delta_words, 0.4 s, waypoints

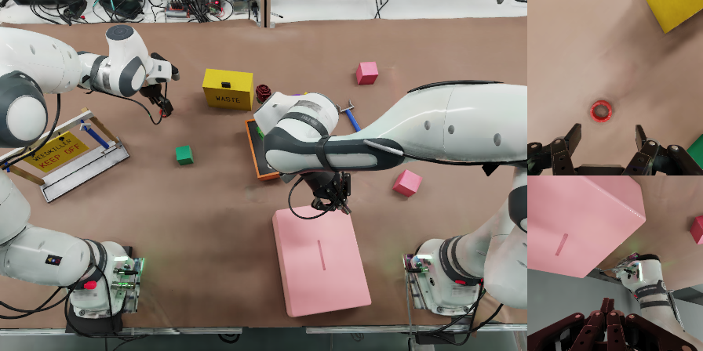R 210 794 193, 59 60 -54, 70 -5 72, 0. L -375 982 614, 0 100 -2, 76 -1 -65, 72. Camera 1045, 0 94 34, 100 0 0

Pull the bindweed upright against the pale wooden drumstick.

R left 15 down 2 away 63 tipnear 5 cw 23 tipright 2 L left 8 down 4 away 13 tipaway 1 ccw 2 close 1
